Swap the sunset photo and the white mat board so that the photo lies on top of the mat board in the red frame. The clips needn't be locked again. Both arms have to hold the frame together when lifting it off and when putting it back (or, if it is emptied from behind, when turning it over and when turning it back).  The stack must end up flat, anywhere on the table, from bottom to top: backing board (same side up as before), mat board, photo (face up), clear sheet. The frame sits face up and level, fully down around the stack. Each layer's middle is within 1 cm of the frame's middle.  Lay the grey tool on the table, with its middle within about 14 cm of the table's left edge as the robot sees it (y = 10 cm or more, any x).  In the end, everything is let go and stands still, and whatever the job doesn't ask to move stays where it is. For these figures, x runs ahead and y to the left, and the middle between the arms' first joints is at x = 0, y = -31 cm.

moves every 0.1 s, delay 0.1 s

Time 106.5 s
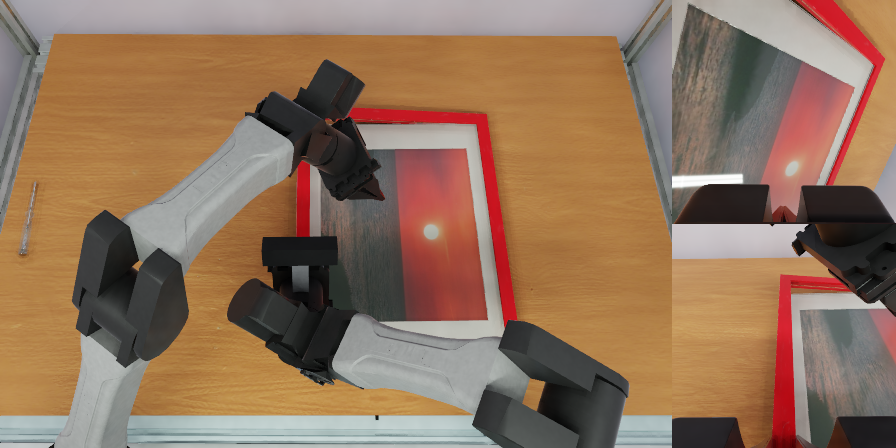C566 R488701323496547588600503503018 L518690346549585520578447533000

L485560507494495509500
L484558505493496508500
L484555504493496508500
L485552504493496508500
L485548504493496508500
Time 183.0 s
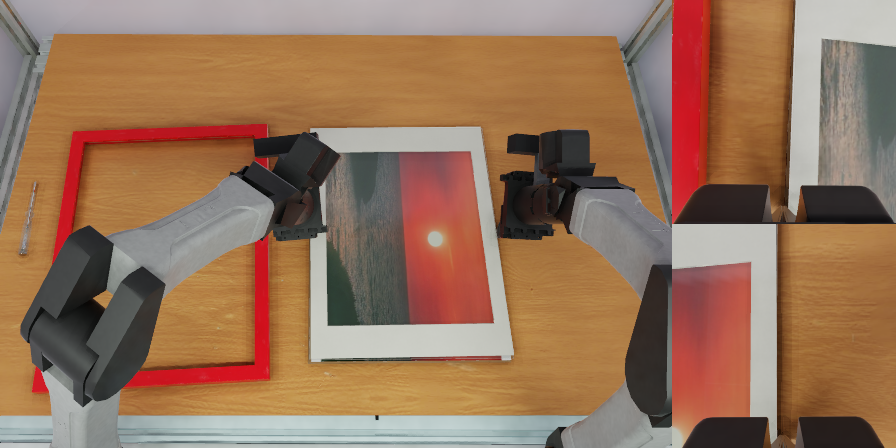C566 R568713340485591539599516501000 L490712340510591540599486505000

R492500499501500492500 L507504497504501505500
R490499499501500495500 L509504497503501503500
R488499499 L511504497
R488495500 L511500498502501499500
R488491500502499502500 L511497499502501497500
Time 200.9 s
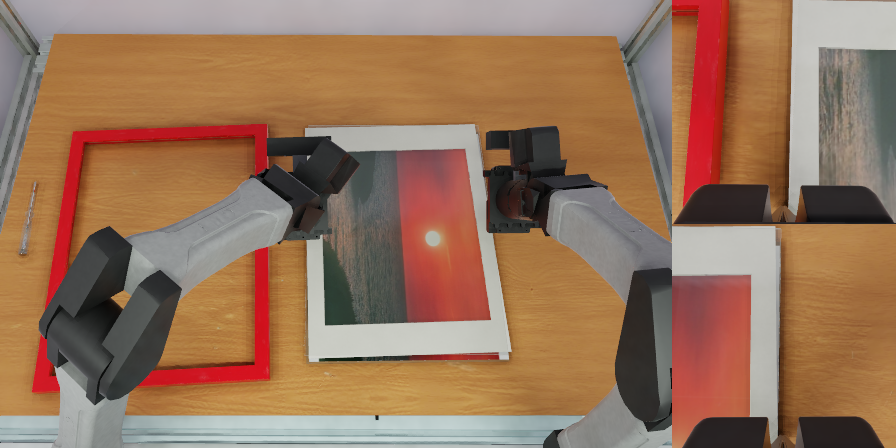C566 R566712344499590545600500502000 L488712341496588547600501505000

R485481504505497510500 L516478502501502488500
R485478505506497512500 L516476502500501486500
R484475505506497514500 L516473502499501484500
R484477504505497518500 L516472502496501479500
R484479503504497521500 L516471501494501476500
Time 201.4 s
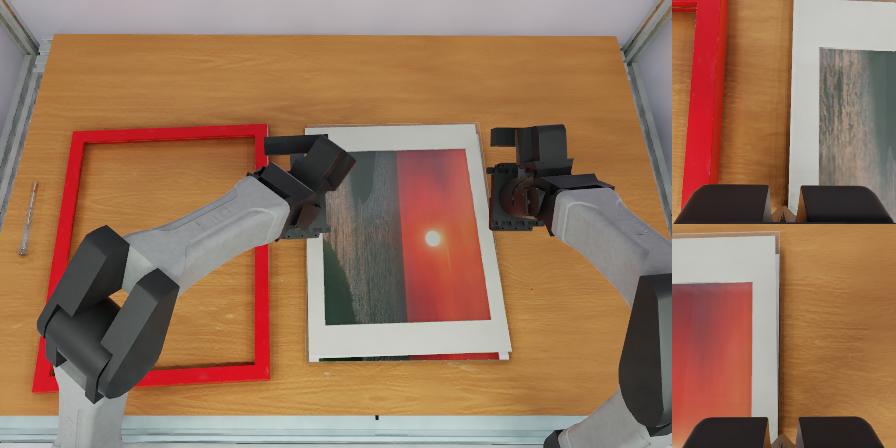C566 R566710344496588546600504502000 L488712342499589545600498506000

R484482502502497524500 L516471500492500474500
R485483501502497524500 L516472499491500473500
R485484501502497522500 L515473497491500475500
R486485501502497520500 L515474497492501477500
R489487502502497514500 L512476496495501483500
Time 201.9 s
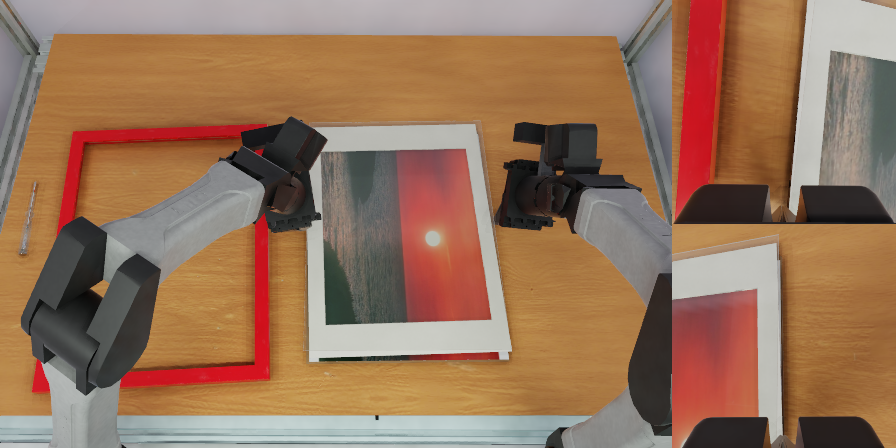C566 R566708344480586546597523500000 L488711342515592535597480512000

R492490502502498509500 L510478495497501488500
R493491502503498507500 L509479495498502491500
R493491502503498506500 L509479496499502491500
R493491501502498506500 L509479497499502491500
R493492500502498506500 L509479498500502492500
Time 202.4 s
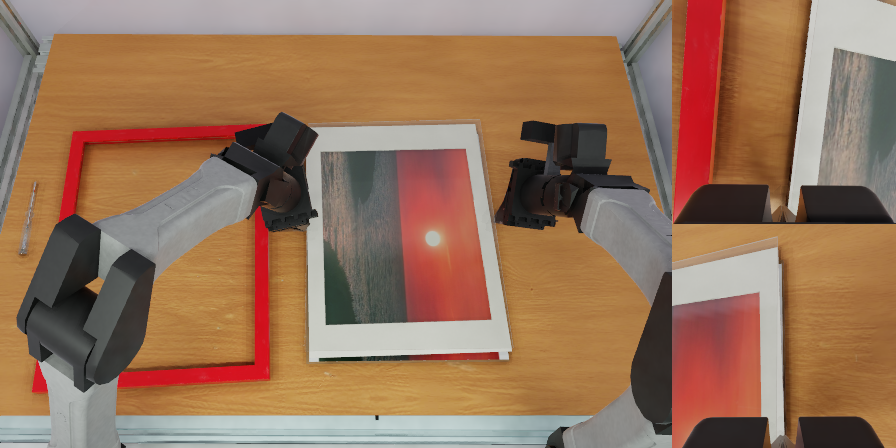C566 R566707345476585547596527500000 L488711342519593532596476514000

R493492501502498506500 L509479498500502492500
R493492500502498506500 L509479498500501492500
R493492500502498506500 L509479498500502492500
R493492500502498506500 L509479498500502492500
R493492500502498506500 L509479498500502492500
R493492500502498506500 L509479498500502492500
R493492500502498506500 L509479498500502492500
R493492500502498505500 L509479498500502492500
R493492500502498505500 L509479498500502492500
R493492500502498505500 L509479498500502492500
R500500500500500500500 L500500500500500500500
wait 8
R493494499500498505500 L506487500501501495500
R487487499500497510500 L513475500501502490500
R486474499500497512500 L511460500501502488500
R485461500500497514500 L510445500501502486500
R477458503503497515500 L502442501503502484500
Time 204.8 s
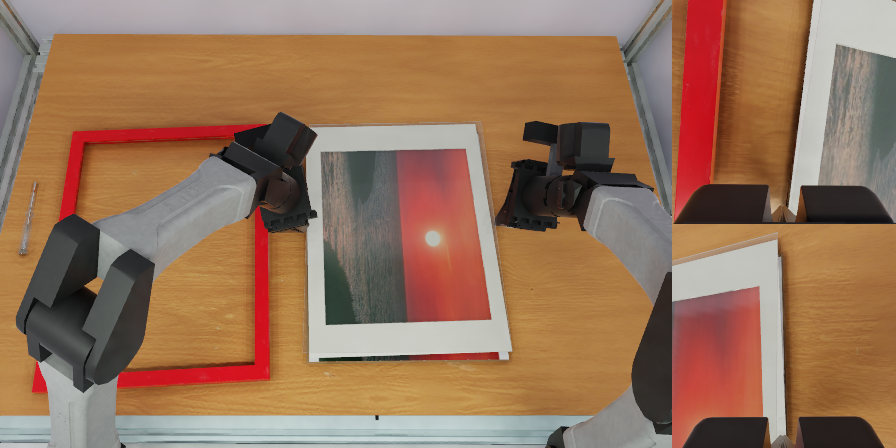C566 R565706343473586543595531499000 L487710341519594529596476514000

R471460505506498514500 L496442506506501482500
R462467502505499512500 L486451505506502484500
R454473499503498509500 L478466497503503489500
R447478498503497508500 L471480492501504492500
R446480498504498507500 L469486490500505493500
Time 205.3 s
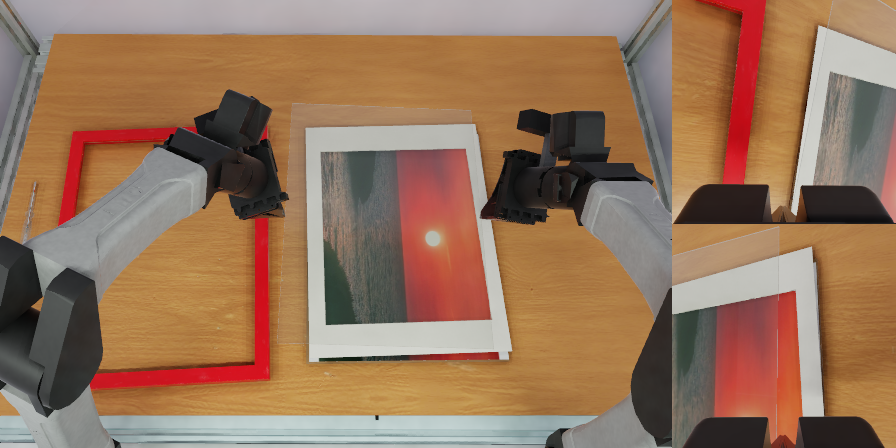C566 R556700343466584543593538499000 L478698342527590534592466517000

R452480499505499506500 L476486490501506493500
R453482497504499506500 L477485490502506492500
R452485496503499505500 L476484489502507492500
R456487496502499505500 L479484489502507492500
R454487496502499505500 L477485490502506492500
